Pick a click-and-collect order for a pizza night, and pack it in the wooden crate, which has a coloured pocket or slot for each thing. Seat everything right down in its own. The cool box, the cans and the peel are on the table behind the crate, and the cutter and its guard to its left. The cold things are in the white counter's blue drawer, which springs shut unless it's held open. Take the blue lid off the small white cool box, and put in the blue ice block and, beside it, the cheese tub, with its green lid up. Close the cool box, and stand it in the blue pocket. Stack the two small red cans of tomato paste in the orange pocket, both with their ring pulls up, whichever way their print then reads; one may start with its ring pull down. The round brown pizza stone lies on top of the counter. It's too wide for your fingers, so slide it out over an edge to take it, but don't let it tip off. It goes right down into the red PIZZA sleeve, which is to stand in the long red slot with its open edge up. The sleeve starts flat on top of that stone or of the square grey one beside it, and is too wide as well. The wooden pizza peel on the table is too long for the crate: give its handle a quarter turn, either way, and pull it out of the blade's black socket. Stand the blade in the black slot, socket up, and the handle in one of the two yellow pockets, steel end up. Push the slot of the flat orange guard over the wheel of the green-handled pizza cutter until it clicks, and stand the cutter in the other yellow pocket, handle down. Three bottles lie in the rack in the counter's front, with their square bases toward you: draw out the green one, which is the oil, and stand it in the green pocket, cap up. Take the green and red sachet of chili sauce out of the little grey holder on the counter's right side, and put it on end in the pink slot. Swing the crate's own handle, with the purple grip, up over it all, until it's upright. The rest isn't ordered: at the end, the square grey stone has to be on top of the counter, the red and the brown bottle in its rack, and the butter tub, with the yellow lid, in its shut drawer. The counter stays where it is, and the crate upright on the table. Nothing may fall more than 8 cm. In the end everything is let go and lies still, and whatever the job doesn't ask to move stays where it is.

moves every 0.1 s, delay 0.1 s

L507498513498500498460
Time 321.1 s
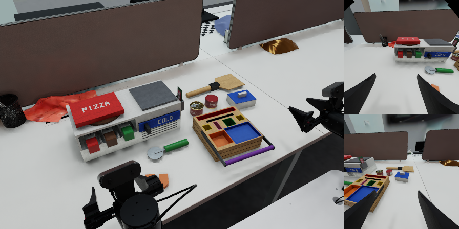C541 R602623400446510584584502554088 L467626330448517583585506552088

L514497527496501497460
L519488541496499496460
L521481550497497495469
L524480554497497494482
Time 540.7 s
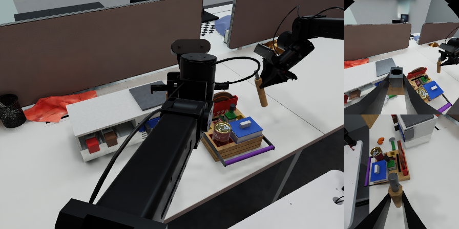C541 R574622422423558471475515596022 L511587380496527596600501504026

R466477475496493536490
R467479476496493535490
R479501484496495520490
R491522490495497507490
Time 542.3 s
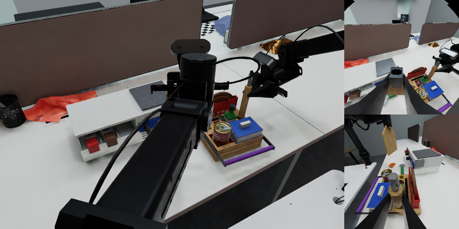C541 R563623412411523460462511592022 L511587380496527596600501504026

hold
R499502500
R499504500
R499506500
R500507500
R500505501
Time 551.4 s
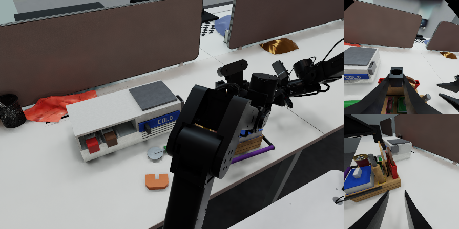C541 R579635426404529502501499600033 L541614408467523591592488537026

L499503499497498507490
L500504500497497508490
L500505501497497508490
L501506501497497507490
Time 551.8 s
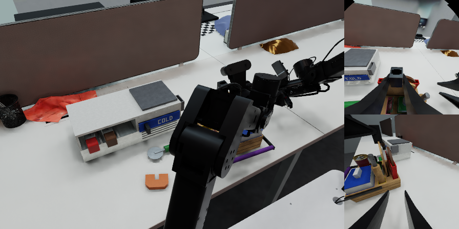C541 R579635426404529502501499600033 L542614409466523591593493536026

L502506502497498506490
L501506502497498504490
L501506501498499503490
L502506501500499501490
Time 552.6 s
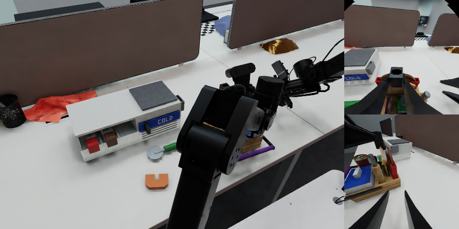C541 R579635426404529502501499600033 L544617410464523590593499538026

L500507500
L499508500
L499508500
L499509499
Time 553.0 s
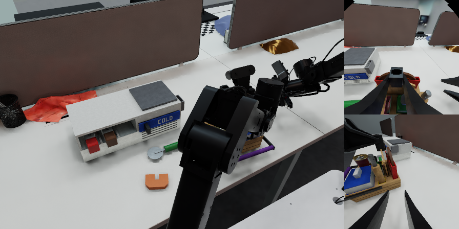C541 R579635426404529502501499600033 L544620410463523590593500538026

L500509500
L500509500
L499509500
L499509500
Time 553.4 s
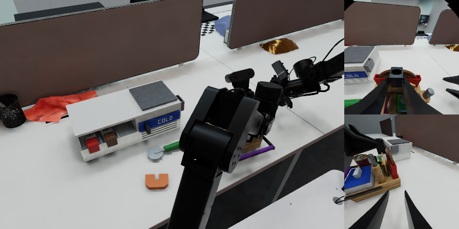C541 R579635426404529502501499600033 L545622410463523590593500538026

L500508500
L500508500
L500509499
L500509499
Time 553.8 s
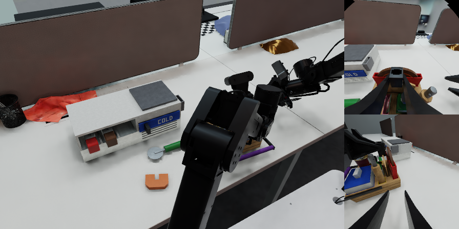C541 R579635426404529502501499600033 L544624410463523590593500538026

L499506500
L500503500
L500503500
L500502500
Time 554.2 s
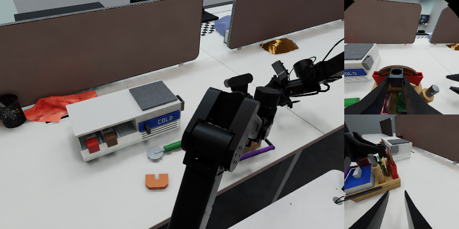C541 R579635426404529502501499600033 L544625410463523590593500538026

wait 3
L500501500500500500540
L500502500500500500540
L500501500500500500540
L500501499500500500535
L499500499500500500521
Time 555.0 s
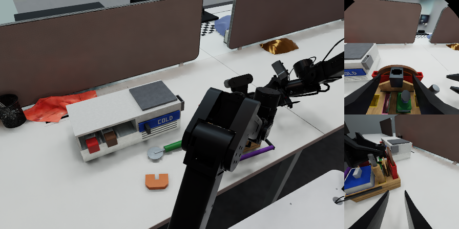C541 R579635426404529502501499600033 L544626410463523590593500538079

L499500500500500500509
hold
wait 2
L502493496
L504486492
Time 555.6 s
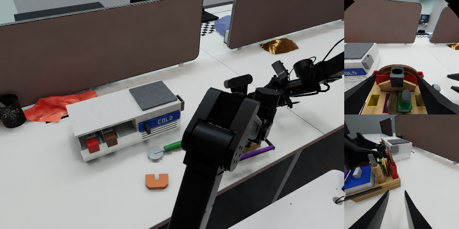C541 R579635426404529502501499600033 L544626409463523590593500538087

L502476485500499496500
L498472479500498492500
L480485476499493476500
L464501474499489462500
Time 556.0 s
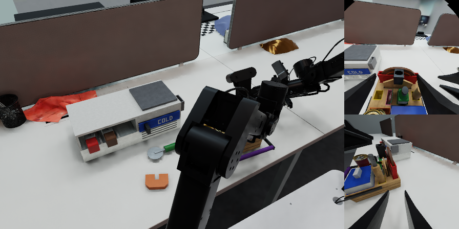C541 R579635426404529502501499600033 L544616403464527589591488540087

L458513473498485455500
L460516473498482453500
L465519471498480454500
L465521470497478455500
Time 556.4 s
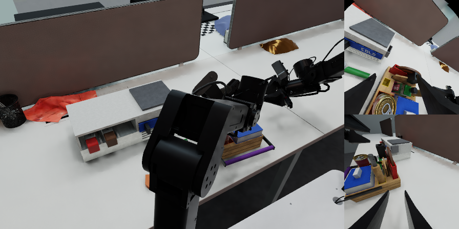C541 R579635426404529502501499600033 L527620393466548581559444558087

L467522469496475457500
L469522469495473458500
L471524468495471460500
L472525467494470461500
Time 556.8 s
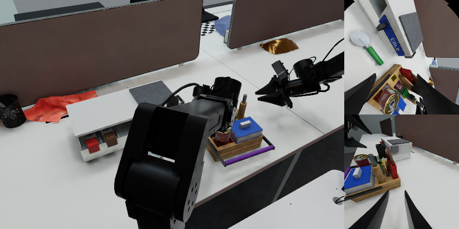C541 R579635426404529502501499600033 L516626383471566569509430570087

L473525467494468462500
L475525467493466463500
L477526466492464465500
L479526466492464467500
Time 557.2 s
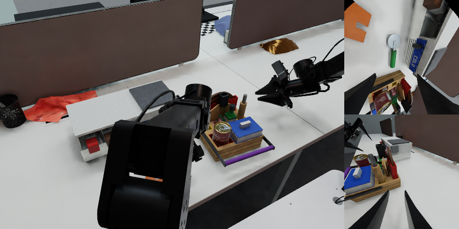C541 R579635426404529502501499600033 L503635371481583552441448562087

L480527466491462468500
L481528466491461469500
L482529466490461469500
L483528466490461470500
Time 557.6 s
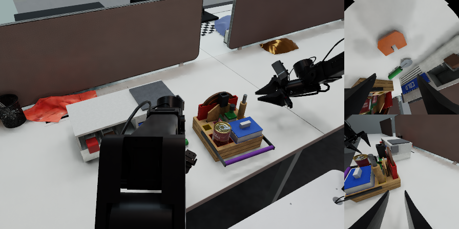C541 R579635426404529502501499600033 L495643361491592538408478531087

L492517479493475480500
L501507490496490491500
L504502496498498497500
L503502496
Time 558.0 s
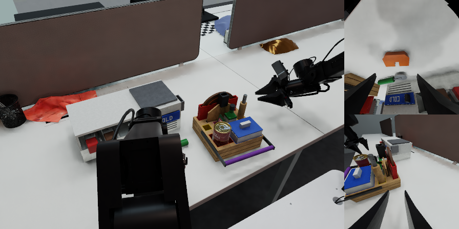C541 R579635426404529502501499600033 L491649354500595532400499505087

L502502496
L502502496
L502502497
L501501498
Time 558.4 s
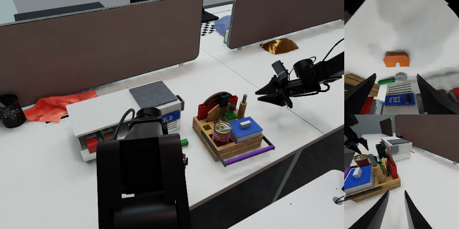C541 R579635426404529502501499600033 L491649354501595531400499504087

hold
hold
hold
hold
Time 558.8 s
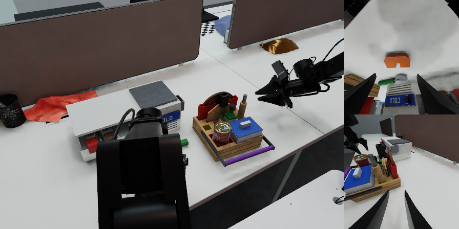C541 R579635426404529502501499600033 L491649353501595530400500504087

L500509500
L501515500
L501517500500500499500
L500509502
L500507502
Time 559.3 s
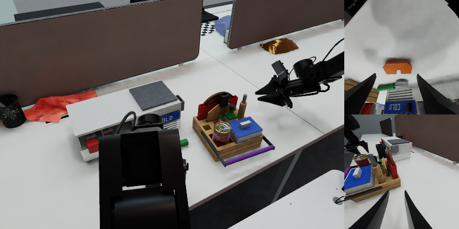C541 R579635426404529502501499600033 L492654353502596529400501504087

L499508501
L499509501
L500508502
L500507502
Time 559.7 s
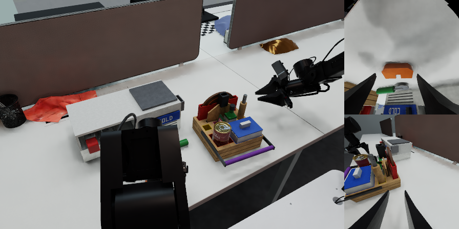C541 R579635426404529502501499600033 L492657353502596529400501504087

L500507501
L500506501
L499504501
hold
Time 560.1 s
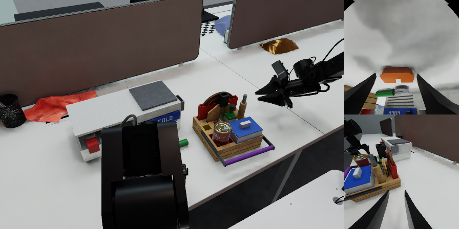C541 R579635426404529502501499600033 L492660353502596529400501504087

hold
hold
hold
L500500500500500500460
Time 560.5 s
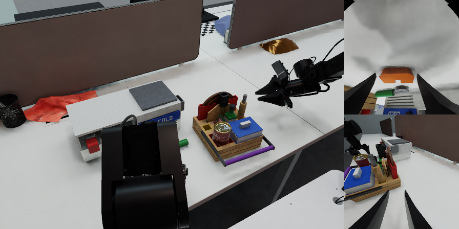C541 R579635426404529502501499600033 L492660353502595530400501504087

L500500500500500500460
L500500500500500500460
L500500500500500500460
L500500500500500500460
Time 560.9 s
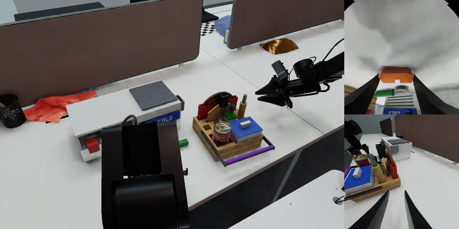C541 R579635426404529502501499600033 L492660353502595530400501504069

L500500500500500500460
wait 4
R501487492502499497500 L504493496499504499490
R502474485503498494500 L508485492497507498490
R495461474505496489500 L502474490503523495490
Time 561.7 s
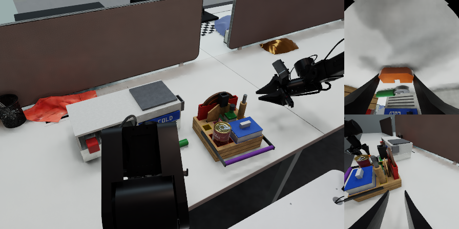C541 R579630424405531501500497600033 L493658352504596528400502507069

R489458467506495485500 L493468489509537493490
R472468463507495483500 L484473486512545494490
R459482464506496482500 L482479484513548494490
R450494469505497483500 L479484480513548495490
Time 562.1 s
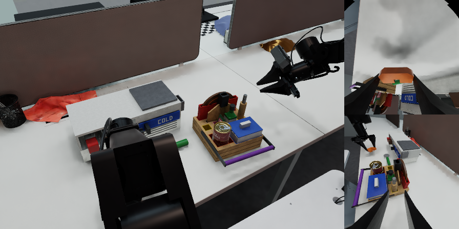C541 R568616409413550497489486598033 L487648347528590532415508553069

R447498474506499484500 L478485479513548495490
R446501476507499485500 L472488484511544497490
R445502478507499486500 L466490489511540499490
R445507479507500485500 L480494493507525500490
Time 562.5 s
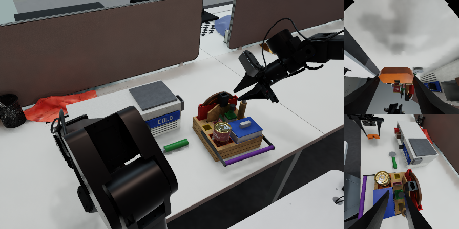C541 R549615399423564497480481596033 L476644343546585525449503586069

R445510478507499484500 L497496495503512499490
R448522482508499483500 L505497497501504499490
R452532486508498482500 L502498499
R461545495509498483500 L502498500
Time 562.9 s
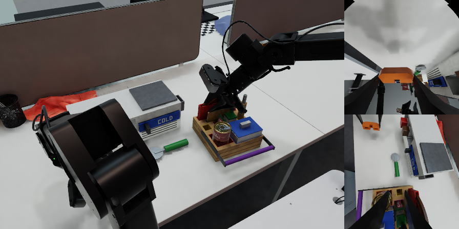C541 R526621389438578500470476593033 L472643341550584521463498593069

R468552500509498484500 L501497500
R472557504509497485500 L501498500
R473558506509497485500 L501498500
R484535504506498491500
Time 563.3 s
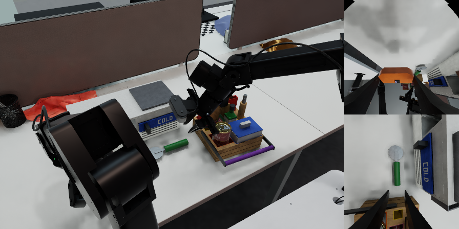C541 R513642388455589506461475589033 L473643341550584521464498593069

R496511502503499496500
R499496503
R499497504
R501499504
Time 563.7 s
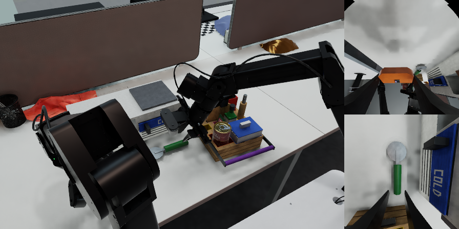C541 R510648387460591507458475587033 L473643341550584521463498593069

R501499504
R500499503
hold
hold
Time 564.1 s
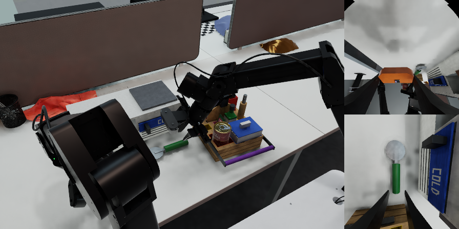C541 R510647388460591508458474587033 L473643341550584522463498593069

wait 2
R500505500
R500509500
R500514500
R499517500
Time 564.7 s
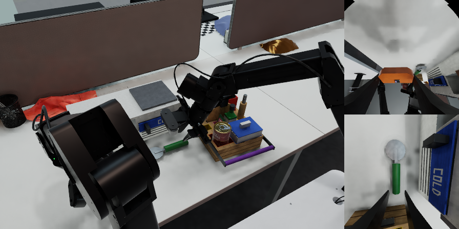C541 R511650388461592508458474587033 L473643341550584522463498593069

R498512501
R497510501
R496510501
R497512501
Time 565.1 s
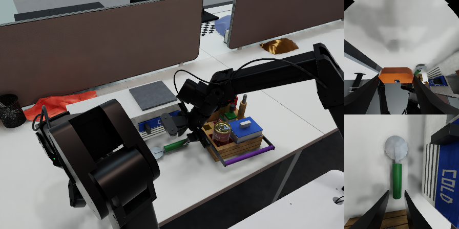C541 R510653388460591508458474587033 L473643341550584522463498593069

R498508501
R497506501
R497507501
R496508501
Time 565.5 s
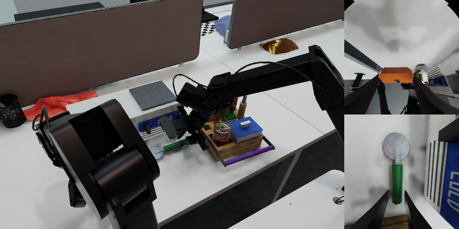C541 R510656388461592508458474587033 L473643341550584522463498593069

R495507501
R496506501
R497503501
R497500501
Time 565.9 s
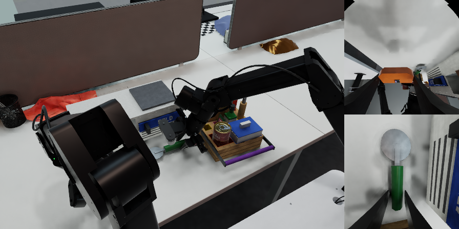C541 R509659389461592508458474587033 L473643341550584522463498593069

R498500500
hold
hold
R499501500501500500467
R500501500501500500467
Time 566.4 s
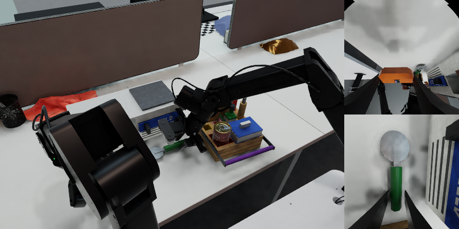C541 R508659389460591509458474587023 L473643341550584522463498593069

R500501501500500500477
R500501500500500500477
R501501500500500500477
hold
hold
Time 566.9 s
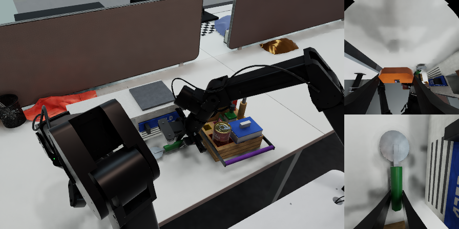C541 R508659389460591509458473587023 L473643341550584522463498593069

hold
hold
R504494497500501498490 L510495517505499488490
R506489495500502497490 L520489533511498475490
R510478485500503497490 L530492533510500477490
